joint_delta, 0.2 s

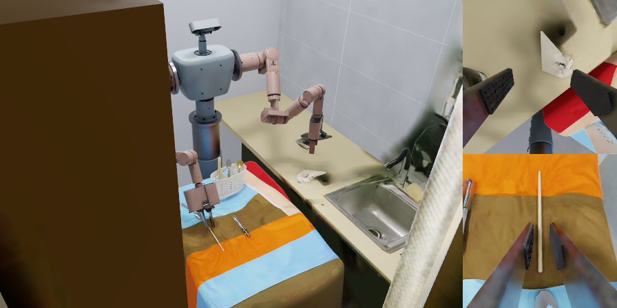R joints -46 68 35 -87 20 75 52, 586 -262 32, 58 -2 -82, -3 -100 0, 21. L joints -129 -106 84 -104 26 139 -29, 432 419 155, 3 0 -100, 68 -73 2, 82. Camera 1804 -805 1334, -73 39 -56, 47 88 0

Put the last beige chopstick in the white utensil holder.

R493502499510496487499500
